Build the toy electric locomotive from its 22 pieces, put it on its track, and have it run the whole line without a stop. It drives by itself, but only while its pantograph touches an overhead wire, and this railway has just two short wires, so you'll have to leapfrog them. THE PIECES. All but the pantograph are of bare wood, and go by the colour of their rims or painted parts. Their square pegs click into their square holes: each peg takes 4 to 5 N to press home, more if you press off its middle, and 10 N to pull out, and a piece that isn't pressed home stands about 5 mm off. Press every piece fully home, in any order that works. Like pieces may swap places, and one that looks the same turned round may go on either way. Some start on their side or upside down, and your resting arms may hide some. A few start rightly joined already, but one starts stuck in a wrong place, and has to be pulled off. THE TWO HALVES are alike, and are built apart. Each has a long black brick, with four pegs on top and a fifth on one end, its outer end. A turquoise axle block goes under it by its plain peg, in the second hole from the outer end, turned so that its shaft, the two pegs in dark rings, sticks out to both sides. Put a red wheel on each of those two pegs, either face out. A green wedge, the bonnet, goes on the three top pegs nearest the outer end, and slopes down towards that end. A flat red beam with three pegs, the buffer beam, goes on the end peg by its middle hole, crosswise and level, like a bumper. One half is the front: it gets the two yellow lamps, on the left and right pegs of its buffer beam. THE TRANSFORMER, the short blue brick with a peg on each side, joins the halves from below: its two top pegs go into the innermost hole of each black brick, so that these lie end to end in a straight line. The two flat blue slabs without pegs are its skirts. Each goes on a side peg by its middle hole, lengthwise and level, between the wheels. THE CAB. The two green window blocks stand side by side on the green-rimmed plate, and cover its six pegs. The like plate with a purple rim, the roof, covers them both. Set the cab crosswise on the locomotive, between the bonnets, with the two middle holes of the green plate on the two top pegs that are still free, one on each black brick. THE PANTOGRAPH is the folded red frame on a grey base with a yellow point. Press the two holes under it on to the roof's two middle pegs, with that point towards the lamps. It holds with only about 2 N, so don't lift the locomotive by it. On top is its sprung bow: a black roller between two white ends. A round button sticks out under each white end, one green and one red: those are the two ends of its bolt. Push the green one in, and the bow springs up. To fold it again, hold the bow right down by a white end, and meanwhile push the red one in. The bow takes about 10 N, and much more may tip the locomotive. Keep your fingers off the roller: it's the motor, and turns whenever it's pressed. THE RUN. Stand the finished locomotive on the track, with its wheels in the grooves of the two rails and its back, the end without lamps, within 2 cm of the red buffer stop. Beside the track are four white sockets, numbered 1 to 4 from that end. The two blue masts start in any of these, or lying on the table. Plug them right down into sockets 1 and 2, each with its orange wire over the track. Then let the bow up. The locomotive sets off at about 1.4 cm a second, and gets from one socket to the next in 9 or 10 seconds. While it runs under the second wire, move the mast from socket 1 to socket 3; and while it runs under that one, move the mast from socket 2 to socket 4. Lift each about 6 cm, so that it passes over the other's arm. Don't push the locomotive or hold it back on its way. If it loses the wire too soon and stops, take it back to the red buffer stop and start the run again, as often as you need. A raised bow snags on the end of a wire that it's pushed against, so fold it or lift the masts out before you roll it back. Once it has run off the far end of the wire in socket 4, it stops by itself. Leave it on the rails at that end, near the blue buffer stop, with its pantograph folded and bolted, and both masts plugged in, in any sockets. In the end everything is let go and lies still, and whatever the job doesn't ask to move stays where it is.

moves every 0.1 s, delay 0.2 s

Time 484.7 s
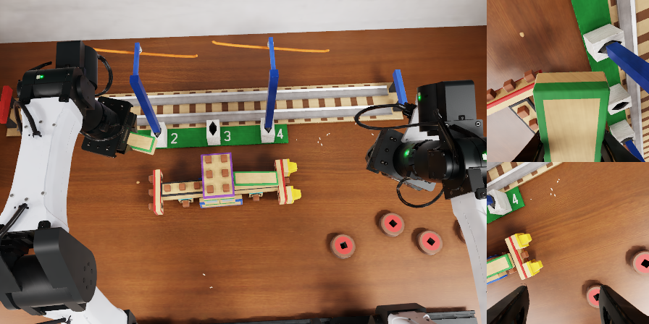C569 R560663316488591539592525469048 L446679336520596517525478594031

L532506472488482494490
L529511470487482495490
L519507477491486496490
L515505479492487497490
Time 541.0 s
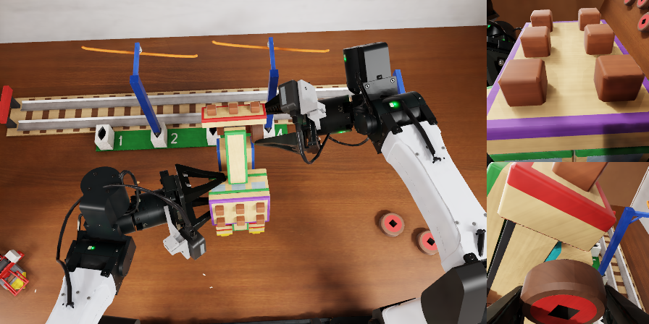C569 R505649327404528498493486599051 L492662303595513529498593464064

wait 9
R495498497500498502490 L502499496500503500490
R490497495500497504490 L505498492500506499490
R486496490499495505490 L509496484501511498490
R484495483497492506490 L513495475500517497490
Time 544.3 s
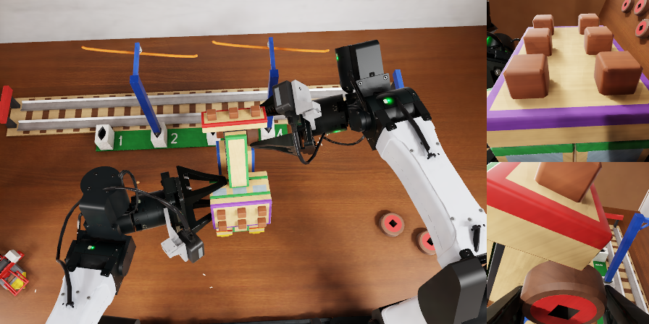C569 R502649326404527494489485598051 L492662302596512527498594466064

R495499491496499502490 L508497487499509498490
R495498491497498502490 L508497487499508498490
R497499493497499501490 L506498490499507498490
R498500495497499500490 L504499493499505499490
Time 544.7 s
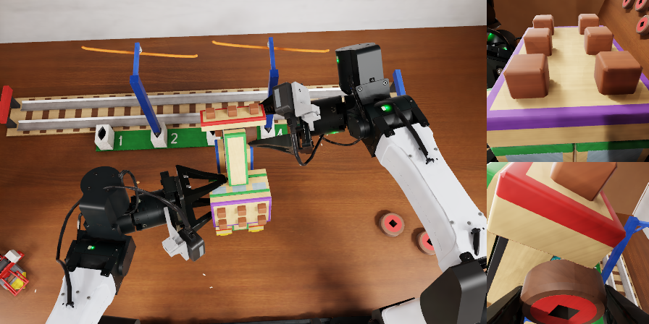C569 R502649327403525495491484598051 L492662303595512527498594465064

R500501496497500500490 L503499495498503499490
R501501498498501500490 L502500498498501499490
R502502500498502499490 L500500501499500500490
R503502501498502499490 L499500503499498500490
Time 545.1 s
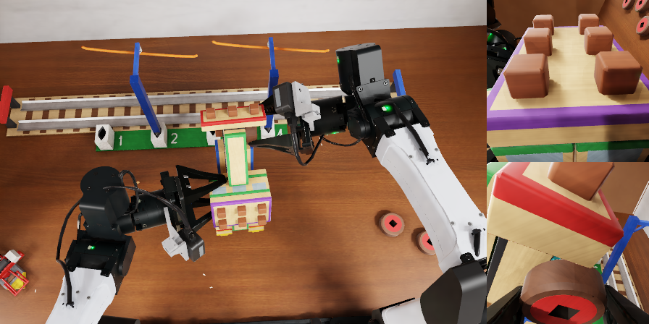C569 R502649327403526496491485598051 L492662303595512527498594465064

R503502501 L499500503
R503502501 L499500503
R503502501 L499500503
R503502501 L499500503
R503502501 L499500502
R503502501 L500500502
R502502501 L500500502
R502502501 L499500502
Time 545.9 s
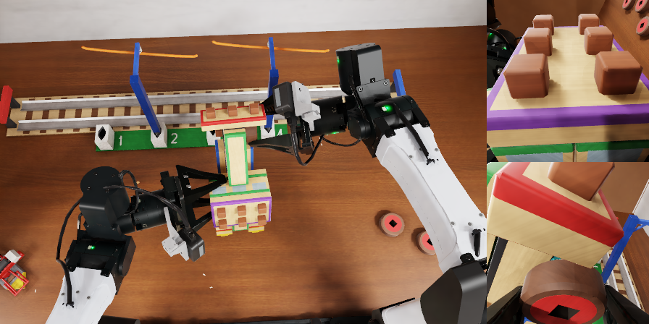C569 R502649327404526496492485599051 L492662303595512527498594465064

R502502501 L499500502
R502502500 L499500502
R502502501 L500500502
R502502500 L500500502
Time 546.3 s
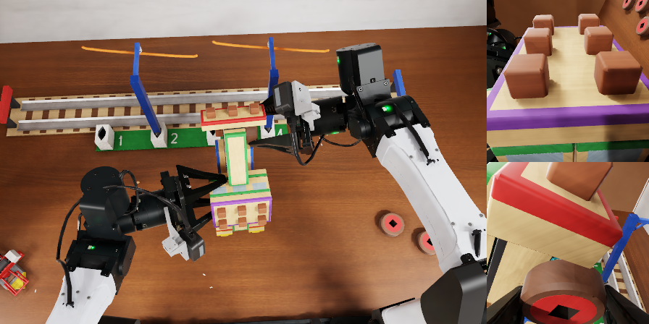C569 R502649327404526496492486599051 L492662303595512527498593464064

R502502500 L499500502
R498500497500498501490 L502500497499502500490
R494498494500494503490 L505499491500506499490
R489494488500490505490 L510497482500512498490
R483490483501486507490 L514495474501518497490
R480489482501485508490 L515495471501519497490
R478489480501484510490 L516495468502520497490
R476487477502486508490 L515494468502520497490
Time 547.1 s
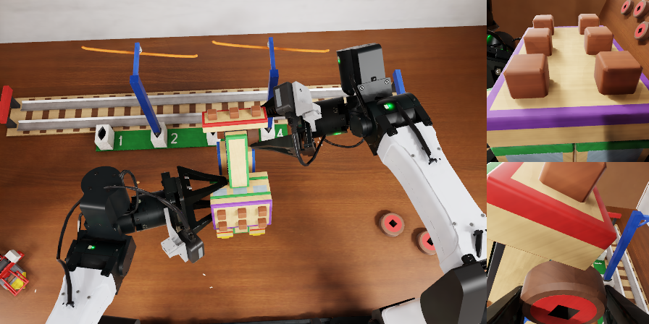C569 R503649326404528495491488599051 L492662302596512525498593464064

R474486475501487506490 L515494469502520496490
R476488477501489508490 L515494469502520496490
R479490479501491509490 L515494469501520496490
R479492474497488511490 L516496467500521497490
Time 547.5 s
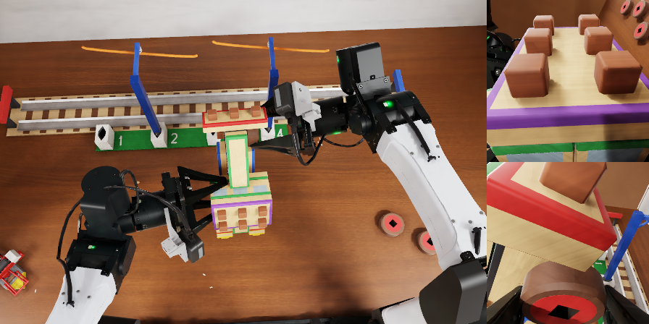C569 R502649326404527495491487599051 L492662302596512525498593464064

R478492470494484512490 L516496465500522497490
R480492473494482511490 L516496465500522497490
R483489477495481510490 L517494466501522496490
R480486476498479508490 L517494466501522496490
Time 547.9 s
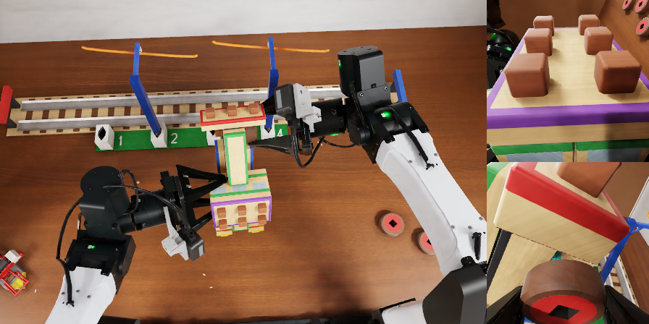C569 R502649327403523497493484598051 L492662303596512526498593464064

R475483477503478508490 L516493469501520496490
R475485481508482506490 L515494470501519497490
R477488485510487504490 L514495471501518497490
R475488482508490505490 L514495472501518497490
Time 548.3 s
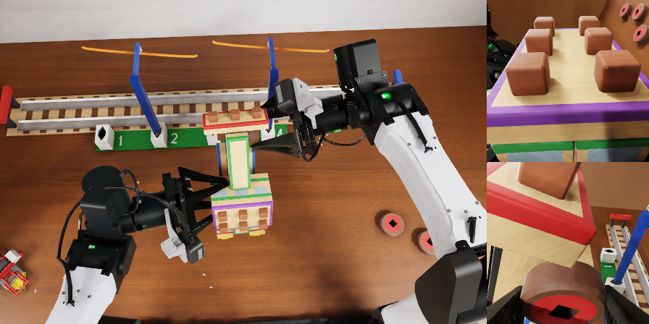C569 R502649325404526489487494599051 L492662301597511523497593465064

R474488478506492505490 L514495472500518497490
R478490479503492507490 L514495471500518497490
R483491478498491509490 L515495468500520496490
R486493484497492507490 L511496476499515497490
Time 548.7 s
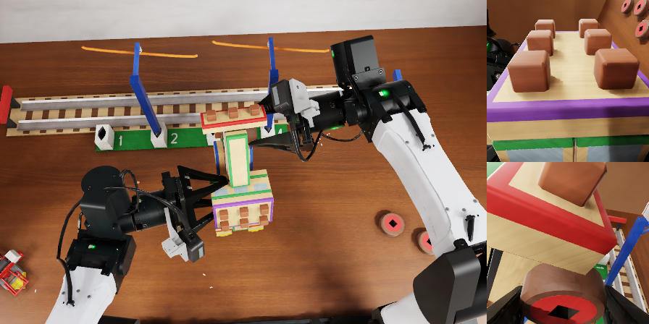C569 R501649326404527491487485598051 L492662302596512525497594466064

R489495487497494505490 L509498482499511498490
R492497491498495504490 L507499486499509499490
R492497491498495504490 L507499487499508499490
R494497493498496503490 L505499490500506499490
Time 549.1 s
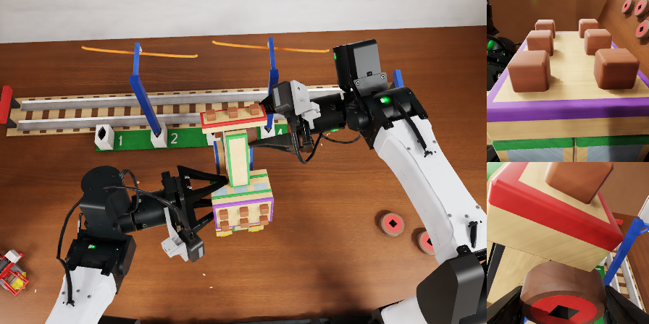C569 R501649326404526492488485598051 L492662302596512525498594465064

R495498495499497503490 L503499493500504499490
R497499496499498502490 L502500495499503500490
R498500498 L501500498499501500490
R499500499499499501490 L499500500499500500490
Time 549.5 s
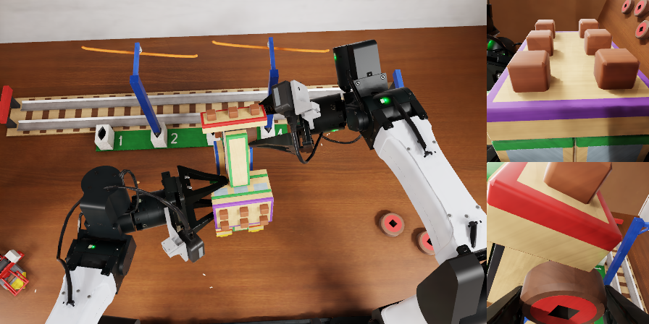C569 R501649326404526492488485598051 L492662302596512525498594465064

R501500501500500501490 L498500503499498500490
R501500502 L498500503
L499500502
L499500502
L499500502
L499500502
L499500502
L499500502
L499500502
L499500502
hold
R502501501500500500490 L498500503500498500490
R505502502499501500490 L497501504499497501490
R507502503 L496501506499496501490
R508503504500502499490 L494501508500494501490
R509503506501503499490 L493501511500492501490
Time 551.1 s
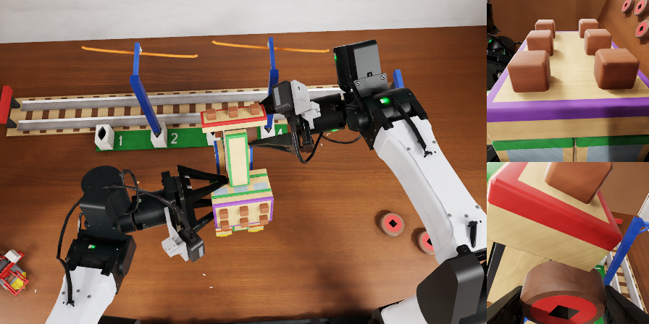C569 R502649327404526492488486598051 L492662302596512525498594465064

R509503507501503499490 L492502512500492501490
R509503507501503499490 L492502512500492501490
R509504507501503498490 L492502512500492501490
R508504507501503498490 L492502512500492502490
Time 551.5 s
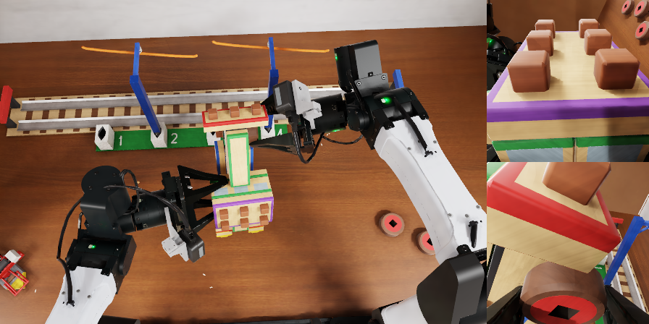C569 R502649326404526492488486598051 L492662302596512525498593464064

R508504507501503498490 L492502512500492502490
R508504507501503498490 L492502512500492502490
R508504507501503498490 L492502512500492502490
R508504507501503498490 L492502512500492502490
R508504507501503498490 L492502512500492501490
R508504507501503498490 L492502512500492501490
R508503507501503498490 L492502512500492501490
R508503507501503498490 L492502512500492501490
R508503508501503499490 L492502512500492501490
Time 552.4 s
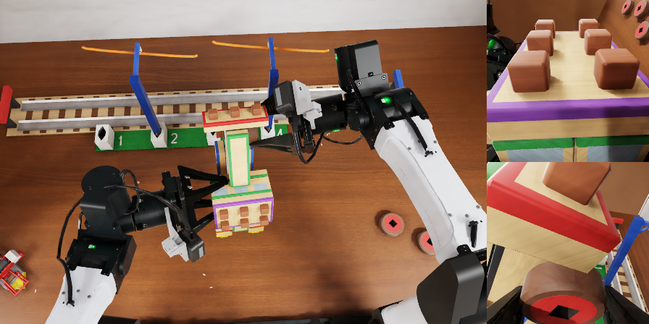C569 R502649326404526492488486598051 L492662302596512525498593464064

R508503508500503498490 L492502512500492501490
R508503507500503498490 L492502512500492501490
R508503508501503498490 L492502512500492501490
R507503508501503498490 L491502513500491502490
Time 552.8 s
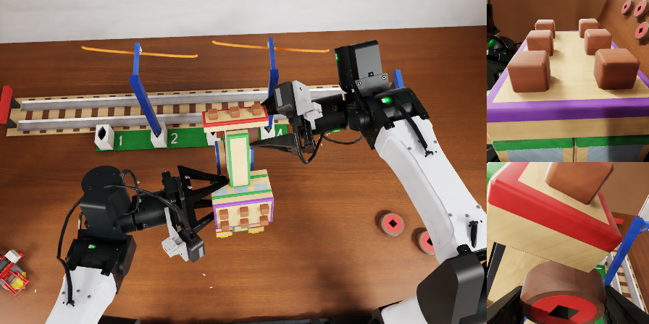C569 R502649326404525492488486598051 L492662302596512525498593464064

R507503508501503498490 L491502513500491502490
R505502506500503499490 L490502514500491502490
R503501505501502499490 L489502515499490502490
R502500502500501500490 L487502518498488502490
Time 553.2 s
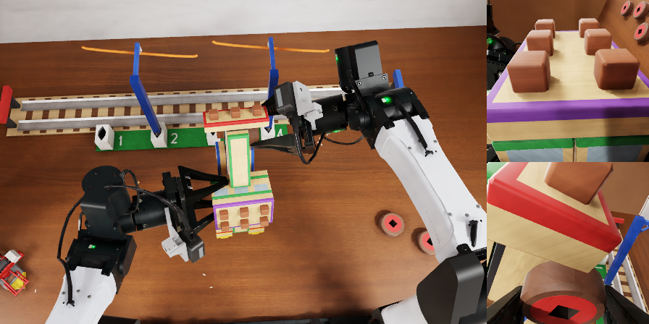C569 R502649326404526492488486598051 L492662302596512524498593464064

R500500500 L485503520497487502490
R500500500500500500519 L481504523496485503490
R501500499499500500519 L478505526494483504490
R505499499499500501515 L473506531492479504490
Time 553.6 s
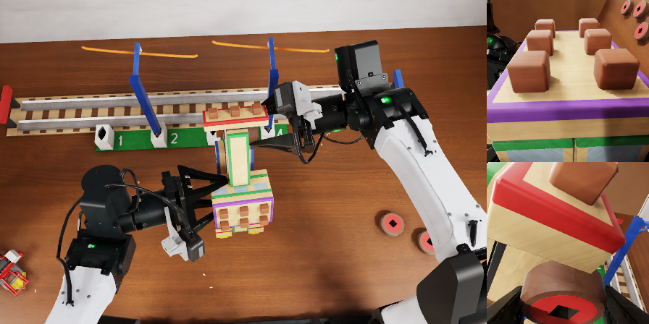C569 R502649327404526492488485598052 L492662302596512525498593463064

R506497499 L476500527494482504490
R512496500501501502500 L480494517495489502490
R515494502502501503500 L481493512494491502490
R521492503503501504500 L482493510495493501490
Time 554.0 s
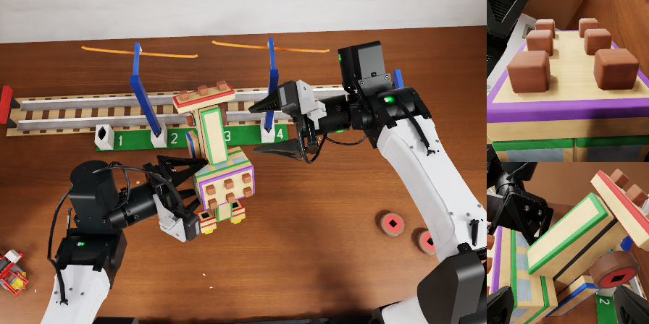C569 R504649326403524492489488599068 L482667312585524547503586450064

R524490503505501503500 L483492508496494501490
R522490505507499499500 L487490505497497500490
R518493507509497495500 L491489502499499500490
R513508510510498491500 L497487500501502499490
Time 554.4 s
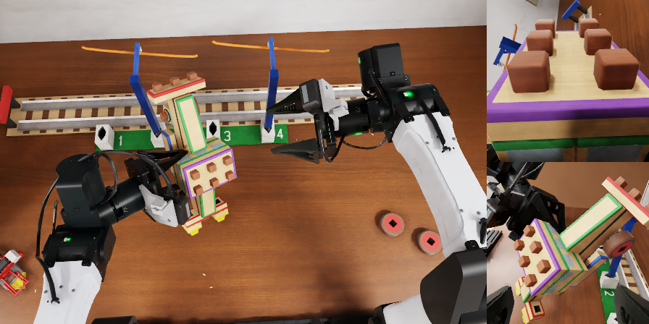C569 R512648325403522493492496600068 L474669317575534557509579440064

R512521510509500487500 L501486498502503498490
R514534507502503481500 L505485497504506497490
R517542506496505478500 L508485495505507497490
R520548504491507475500 L510485494505508497490
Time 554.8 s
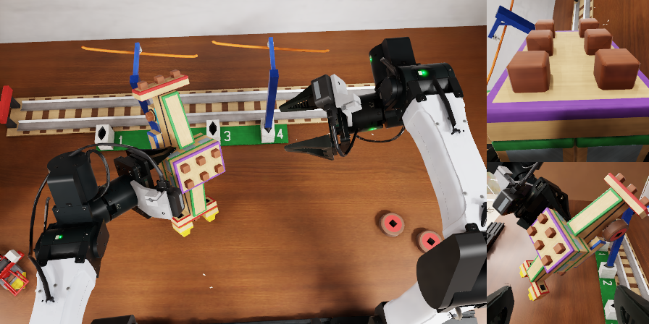C569 R516649326404528493491494599068 L469670318569540561513576436064

R523552501488508474500 L511484494505509496490
R526552499486509473500 L512484494505509496490
R528551498486510473500 L512484494505509496490
R530549497487511473500 L512484494505509496490
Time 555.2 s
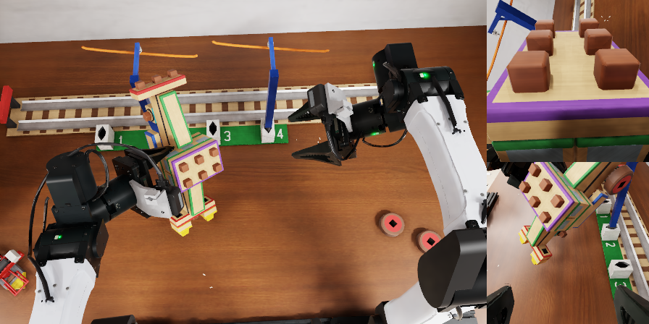C569 R522660327411546496497503600068 L468671319568540561513576436063

R531547495487511473500 L512484494505509496490
R533543494489511473500 L512484493505509496490
R535540493490511473500 L512485493505509496490
R537537492491512473500 L512486493505509496490
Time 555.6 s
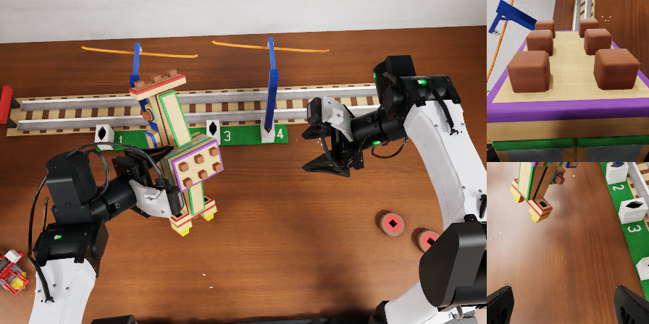C569 R529674326424564495509518598068 L468670319568540561513576436063

R538535492491512473500 L512486493505509496490
R540532491491512473500 L512486493505509496490
R541532490492512473500 L512486493505509496490
R543530489493512472500 L512486493505509496490
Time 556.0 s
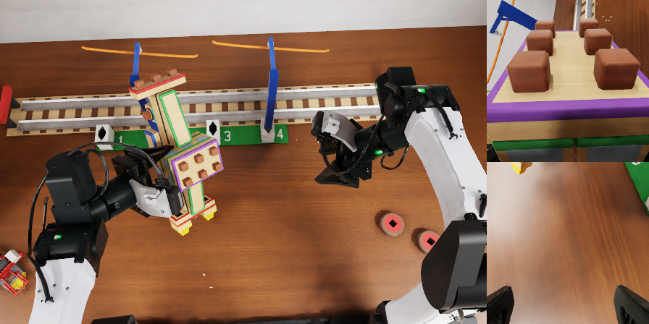C569 R539685323439579494524526594068 L468670319568540562513576436063

R543528487493512472500 L511488493504509497490
R545525487493513472500 L510489493503508497490
R546523487494513471500 L509489494503508497490
R547521486495513471500 L509491493503507498490
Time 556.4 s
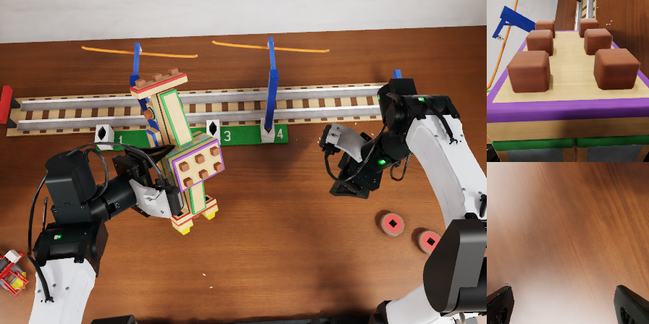C569 R549695319458590491540528587068 L469669319569538561513577437063

R548519485495512471500 L509492493503507498490
R549516485495512470500 L509492494503507498490
R549514485496512470500 L509492494503507498490
R547511485497511471500 L508492494503507498490
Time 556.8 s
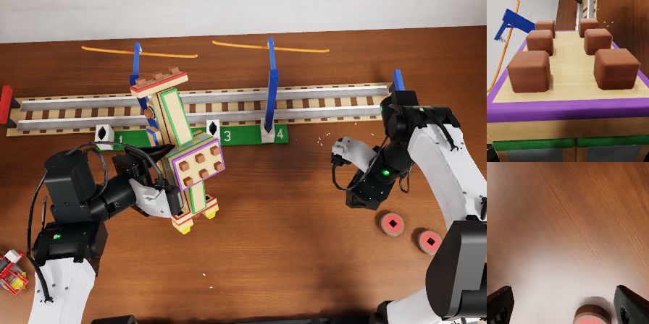C569 R561701314478597487557524579068 L469669319570538561513577437063

R545508485498510472500 L509492494503507498490
R534503491499507479500 L509492494503507498490
R530501493500505481500 L509492494503507498490
R529501493500505482500 L509492494503507498490
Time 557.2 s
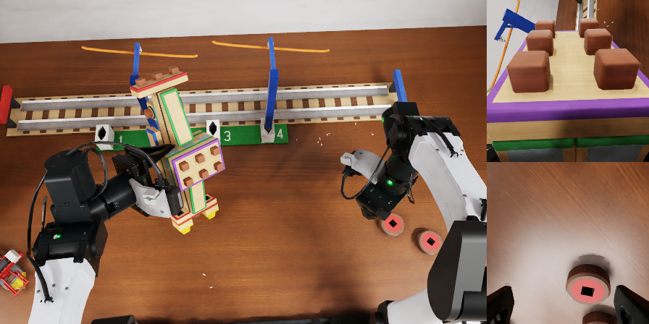C569 R571706309498598482569514571068 L469669319570538561513577437063

R524500494500503485500 L509493494503507498490
R521503495501502487500 L508493494503506498490
R518505496501501489500 L506495495502505498490
R517507495501501490500 L504496496502504499490
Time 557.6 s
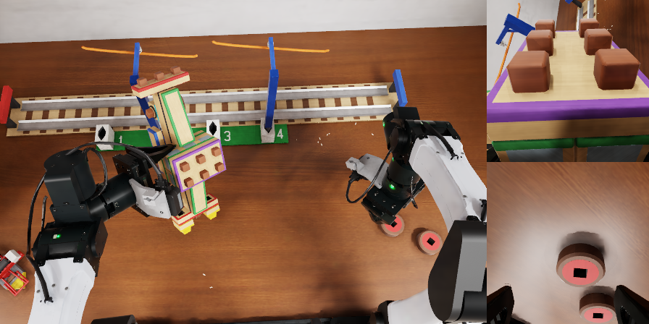C569 R576707307508598481573508568068 L470668318571537560512577438063

R516505496501501491500 L504496496502503499490
R514505497500500492500 L504496497502503499490
R513505497500500492500 L504497497502503499490
R512506497500500493500 L504497497502503500490
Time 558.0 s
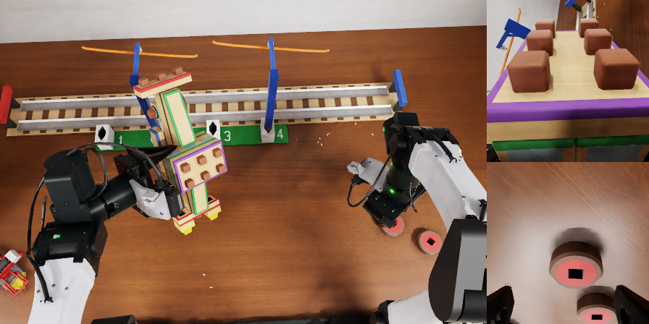C569 R578710305511598481574505567068 L470668318572536559512577438063

R512506496500500493500 L504497497502503500490
R511504497500499494500 L504497497501503499490
R510501498500499494500 L503497497501503499490
R510500499500499494500 L503497497501503499490
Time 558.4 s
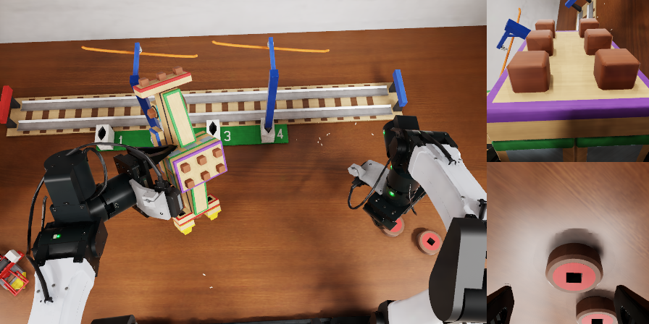C569 R579712305512598481575504566068 L470668318572536559512577438063

R510500499500499494500 L504497497501503499490
R510500499500499494500 L504497497
R509499499500499494500 L503497497
R509499499500499494500 L503497497
R509500499500499494500 L503497497
R509499499500499494500 L503497497
R509499499500499494500 L503497497
R509499499500499494500 L503497498
R509499499500499494500 L502498499
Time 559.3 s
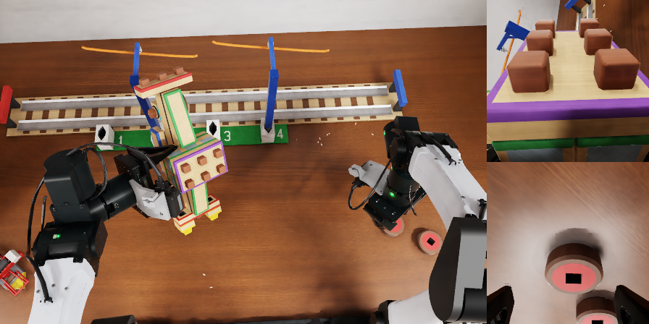C569 R579712305512598481575504566068 L471667318573536558512577438063

R509499499500499494500
R508500499500499495500
R506500499500499496500
R503499499
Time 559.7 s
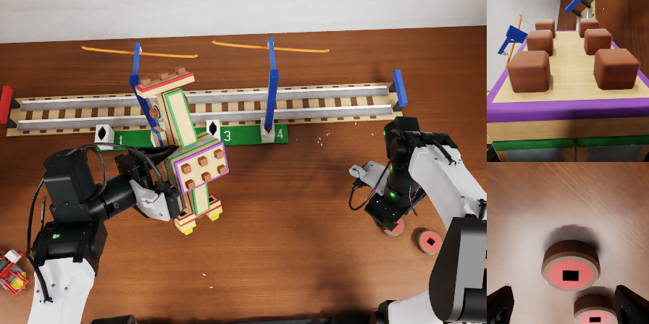C569 R581712305514597481575502566068 L471667317574535557511578438063

R502499500
hold
hold
hold
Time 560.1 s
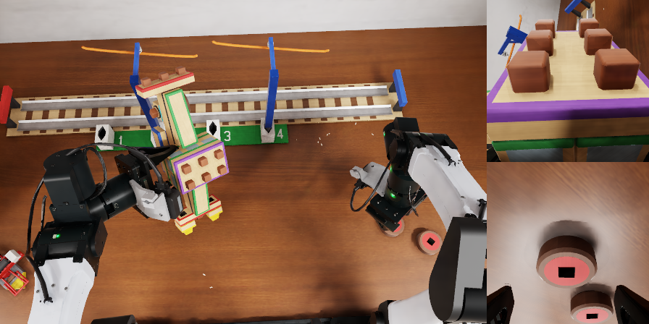C569 R582712304516597481575501567068 L471667317574535557511578438063

R501502500
R502505499
R502510498
R503513497
R504515496
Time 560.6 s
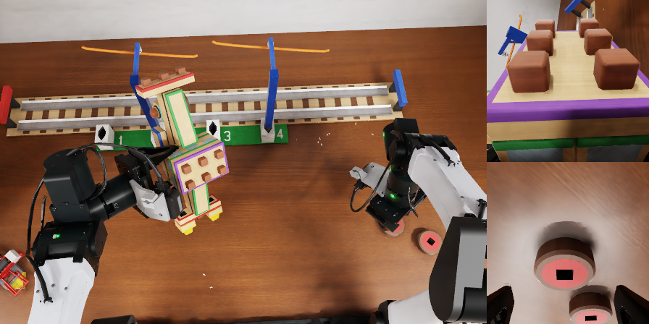C569 R582713305517597482575500567068 L471667317574535557511578438063

R504515495
R503514494
R503513494497499500500
R502511495497498500500
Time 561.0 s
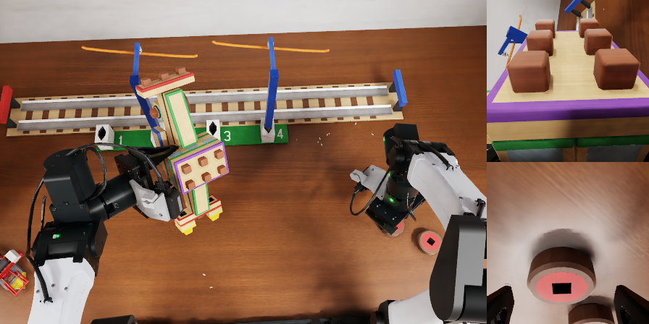C569 R583717304517597484575498566068 L471667317574535557511578438063

R502511495497498500500
R503512495497498500500
R503513495496499501500
R502511495496498501500
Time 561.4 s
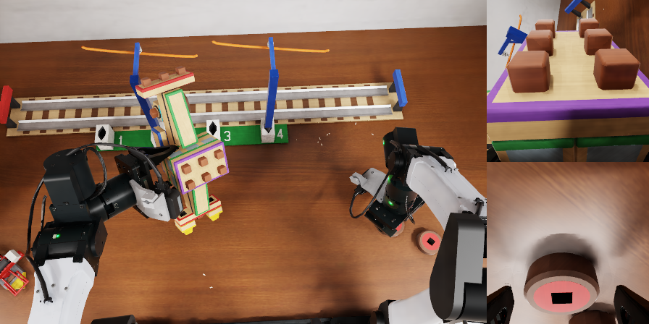C569 R583719304518597484575497566068 L471667317574535557511578438063

R501508496497498501500
R500506496497498501500
R501505497497498500500
R501504497497498500500
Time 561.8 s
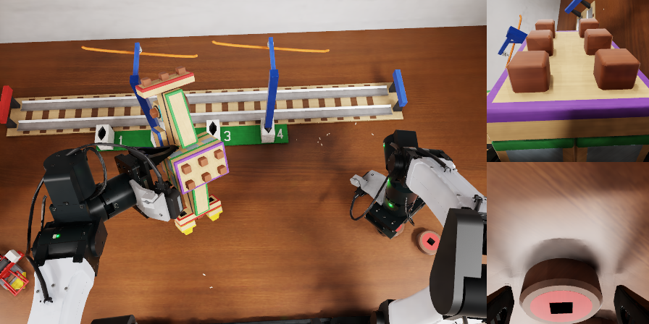C569 R584721303517597484576498565068 L471667317574535557511578438063

R501504497497498500500
R500505497497499501500
R500505497497499501500
R500505497497498501500
R500505497497498501500
R500505497497499501500
R500505497497499501500
R500504497497499501500
R500504497497499501500
R500506497497498501500
R500507497496498501500
R500506496496498501500
R500506497497498501500
R500503498
R500503498498499501500
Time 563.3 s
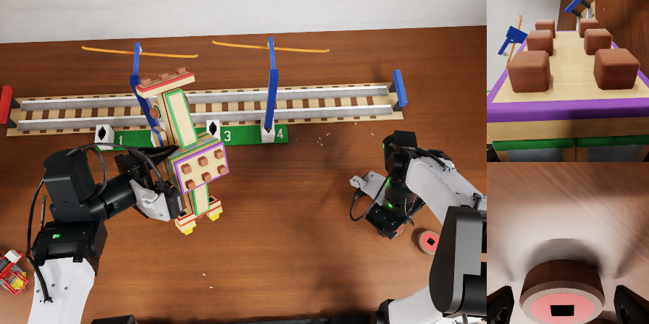C569 R584721303518597483575498566068 L471667317574535557511578438063

R500503498
R500502499
R500502499
R500503499
R500503500
R500503499
R500503499
R500503499
R500503499
R500502499
R500502499
R500503499
R500503500
R500503500499499501460
R500503499499499501460
R500502499498499501460
R499502499498499501460
